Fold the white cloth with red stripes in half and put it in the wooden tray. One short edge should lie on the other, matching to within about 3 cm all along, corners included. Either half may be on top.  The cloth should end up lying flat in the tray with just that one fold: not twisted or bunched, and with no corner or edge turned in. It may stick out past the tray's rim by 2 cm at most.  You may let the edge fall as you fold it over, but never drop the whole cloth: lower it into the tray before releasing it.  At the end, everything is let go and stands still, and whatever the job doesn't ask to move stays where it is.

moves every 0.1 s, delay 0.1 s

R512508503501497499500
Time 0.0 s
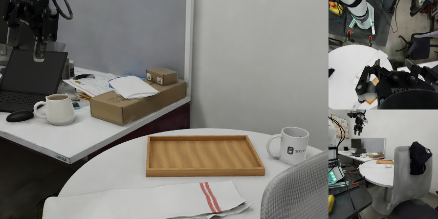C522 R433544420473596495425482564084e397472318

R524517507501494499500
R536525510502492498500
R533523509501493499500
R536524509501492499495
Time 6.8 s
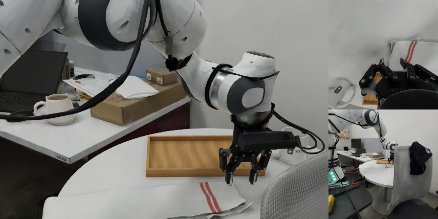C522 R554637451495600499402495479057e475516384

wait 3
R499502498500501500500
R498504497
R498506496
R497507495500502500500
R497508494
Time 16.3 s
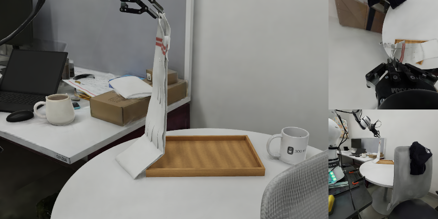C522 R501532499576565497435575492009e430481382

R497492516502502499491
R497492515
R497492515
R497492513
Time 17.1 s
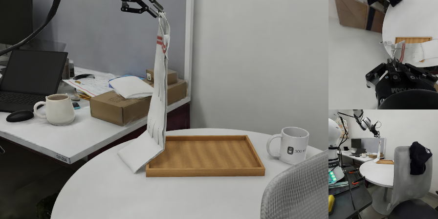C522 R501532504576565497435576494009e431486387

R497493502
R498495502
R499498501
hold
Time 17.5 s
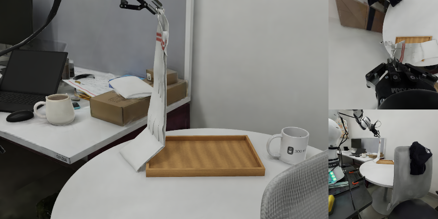C522 R500530505576565497435576495009e431486388

hold
hold
hold
hold
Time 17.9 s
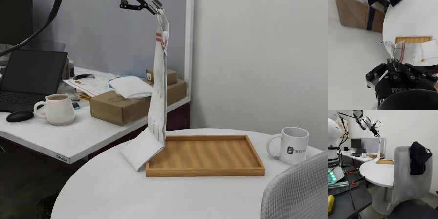C522 R500531505576565497435576495009e431486388

hold
R515501498
R530502498
R533502498
R541503500500500499491
R544505502
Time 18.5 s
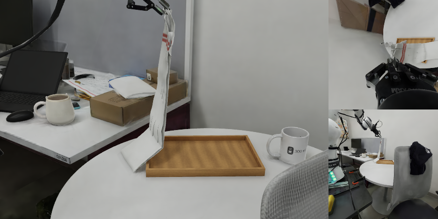C522 R508531502576564494435576495009e433487388

R537505505
R539509506
R541511506502497499491
R534510506502497499491
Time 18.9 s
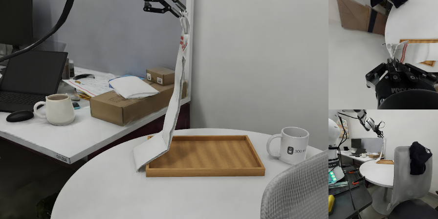C522 R519533501577564494436577495009e437489389

R536516506502497499491
R536521507501498499491
R532520507
R534524508502498498491
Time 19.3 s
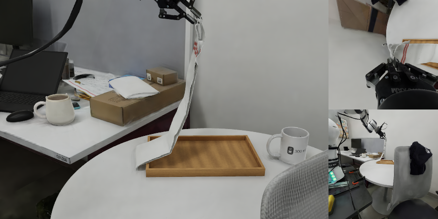C522 R529538501577563493437577495009e441492391

R536526508502497498491
R534524508502497498491
R536526507502498498491
R537527507503498498491
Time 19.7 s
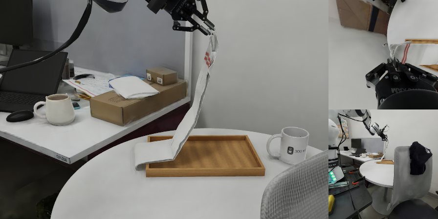C522 R539546501578562494438578494009e445496393

R534525508503498498491
R535527508503499498491
R536528508503499497491
R534527508503499497491
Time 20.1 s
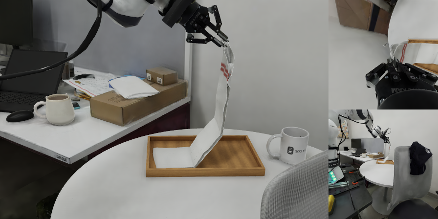C522 R549554501580560494439579493009e449501395

R535530508504499497491
R535533508504499497491
R528527508505499497491
R516530508505500497491
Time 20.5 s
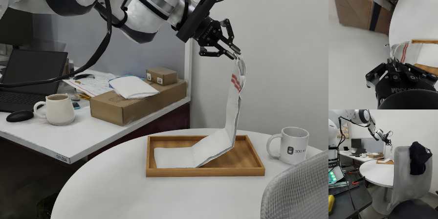C522 R558564501581558494441580492009e453507398

R504533508505500498491
R487535507504500498491
R476535505504500499491
R472530503504500499491
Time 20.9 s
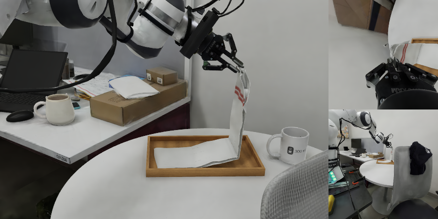C522 R558572502582557494442581492009e454511400

R467528500504500499491
R465527496504501499491
R467525494504501499491
R464526491504501499491
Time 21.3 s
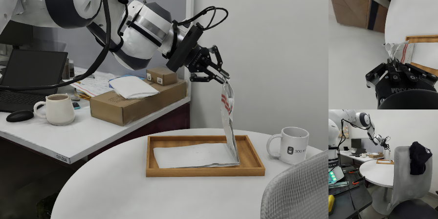C522 R547582505583556495444582493009e450512402

R462525488503501499491
R464521487503502498491
R462520486503502498491
R461519485503503498491
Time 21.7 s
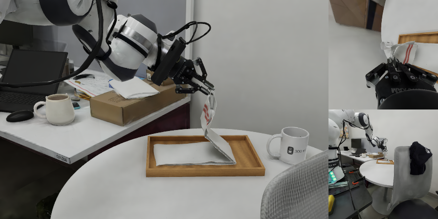C522 R538590506583555495445583493009e446511404

R464518484503503498491
R464520484503503498491
R466523484503503498491
R471521484503502498491
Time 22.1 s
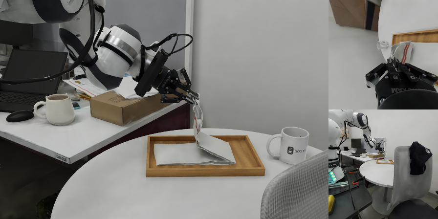C522 R525599506584553495446584495009e441511406

R473525485502502498491
R474529486502502497491
R479527487502503498491
R479532488503503497491
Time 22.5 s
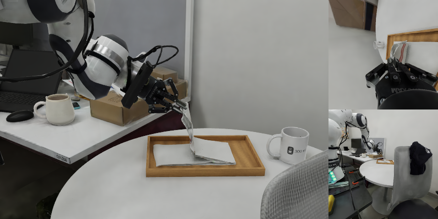C522 R517607505585552495448585495009e438512407

R479535490503503497491
R482531491503502498491
R484532491503502497491
R487530491503502498491
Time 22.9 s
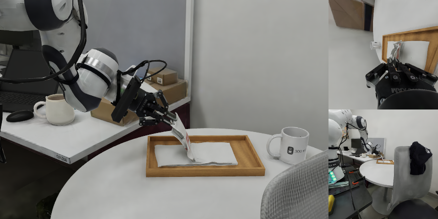C522 R510616504586550495449586496009e435516410

R489529491503502497491
R493521492503502498491
R495518494503502498491
R497514495503502498491
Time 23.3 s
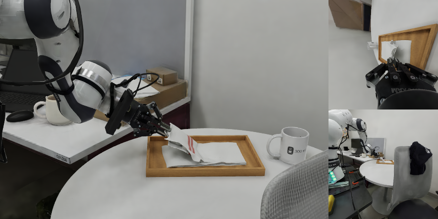C522 R506624503587549495451587496009e434519412

R498512496503502498491
R499512496503502498491
R499511497503502498491
R499511497503502497491
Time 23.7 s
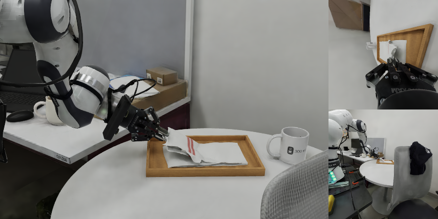C522 R505627503587548495451587497009e433521413

R499510497503502497491
R499510497503502498491
R500507497503502498491
R502504497502502499491
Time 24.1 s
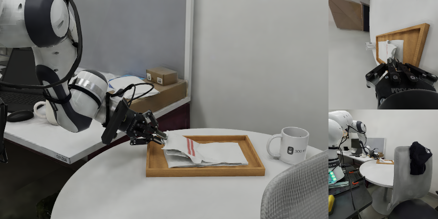C522 R504630503588547494452588497009e432523414

R503502497502502499491
R503501497
R503502497
R502502496
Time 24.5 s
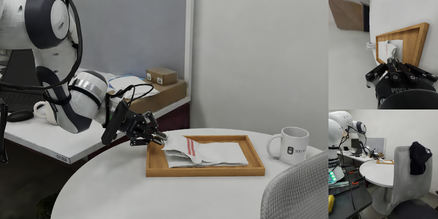C522 R504630503588547494453588498009e432524414

R501502497
R500502497
R499502498
R499501498
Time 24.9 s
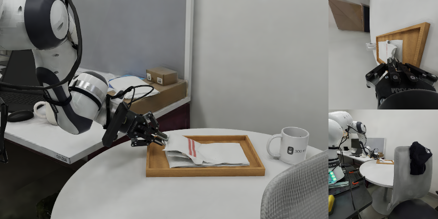C522 R505630502589546494454589500009e432524414

hold
hold
hold
hold
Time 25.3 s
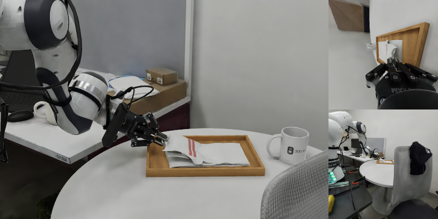C522 R505630502589546494454589500009e432525414

hold
hold
hold
R499500500500499500521
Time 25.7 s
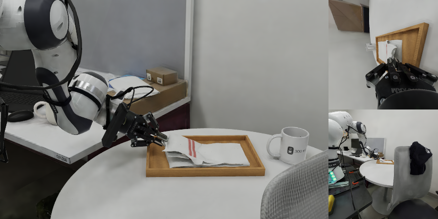C522 R505630502588546493454589500009e432525414

R500500500500499500521
R500500500500499500520
R500499500500499500511
hold
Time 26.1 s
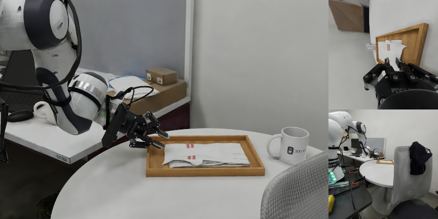C522 R505630502588546493454589500030e432525414

hold
hold
hold
hold
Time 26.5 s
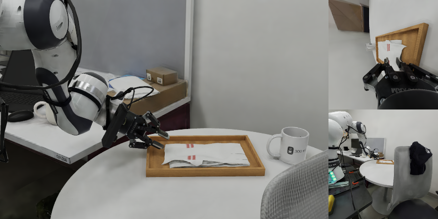C522 R505631502588546494453589500030e432524414

hold
hold
hold
R495479500500500507518
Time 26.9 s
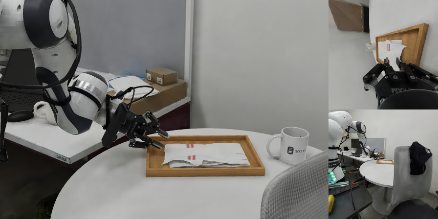C522 R505630502588546494453589500030e432522413

R490458500501500514518
R485439498500500520534
R482428495499501524525
R480425492498500526535
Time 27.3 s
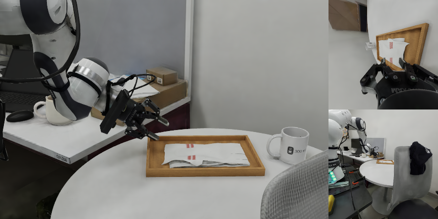C522 R502616504582558495442582503058e433513408

R479428491498499526527
R484454491498499519518
R489478492498499512510
R492500494497499507500
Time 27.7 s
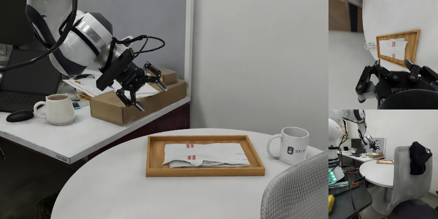C522 R498596503570571496429570504085e436499399

R493511496497499505500
R495512499497499504500
R499507502498499503500
R501502504
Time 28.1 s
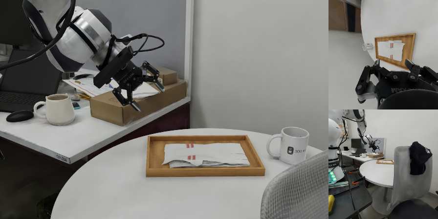C522 R496598501567574495426567502085e436497398

R502500504
R502499505
R501499505
R501499504
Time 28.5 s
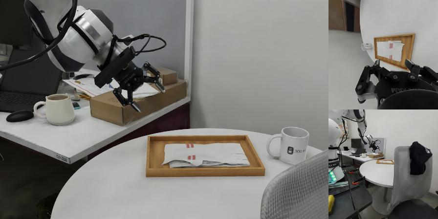C522 R497598501566575495425567501085e437497398

R501500503
hold
hold
hold
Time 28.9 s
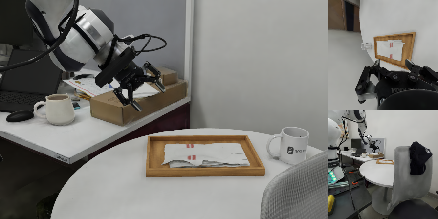C522 R497599502566575495425567501085e437498398

R500499498
R500499498
R500499498
R500499498
R500499498
R500499498
R500499498
R499499498
R499499499
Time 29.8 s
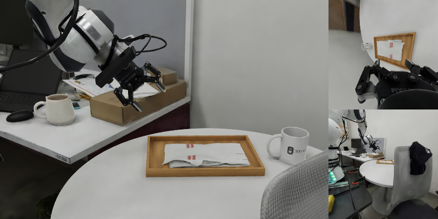C522 R497599502567574495425567501085e437498398

hold
hold
hold
hold
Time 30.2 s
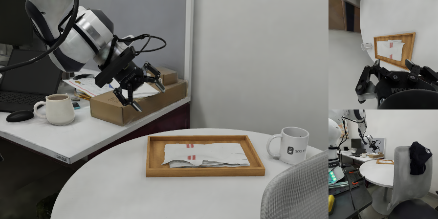C522 R497599502567574495426567501085e437498398

hold
hold
hold
hold
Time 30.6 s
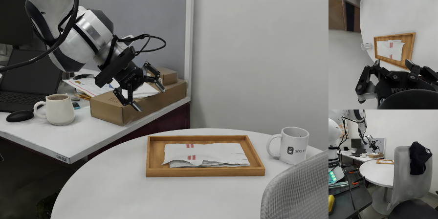C522 R497599502567574495426567501085e437498399

hold
hold
hold
hold
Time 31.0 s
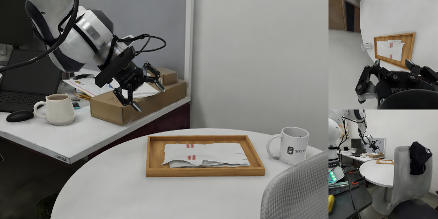C522 R497599502567574495426567501085e437498399

done
